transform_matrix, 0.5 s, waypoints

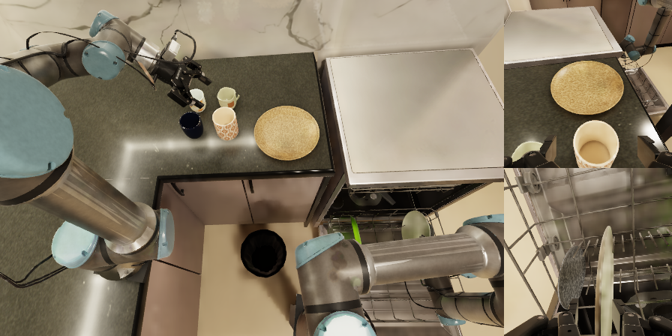R 496 -741 402, 50 2 -87, -14 99 -6, 41. L 502 205 1045, 11 -69 -72, -99 -16 0, 88. Camera 33 -155 1662, 40 21 -89, 33 -94 -7
right matrix: -0.854 -0.143 0.501 0.496 -0.155 0.988 0.018 -0.741 -0.497 -0.062 -0.865 0.402; gripper: 0.041
left matrix: 0.114 -0.987 0.113 0.502 -0.708 -0.161 -0.688 0.205 0.697 -0.002 -0.717 1.045; gripper: 0.088

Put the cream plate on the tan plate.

right matrix: -0.854 -0.147 0.500 0.496 -0.157 0.987 0.022 -0.741 -0.496 -0.060 -0.866 0.403; gripper: 0.000
left matrix: 0.114 -0.987 0.113 0.502 -0.707 -0.161 -0.689 0.205 0.698 -0.001 -0.716 1.045
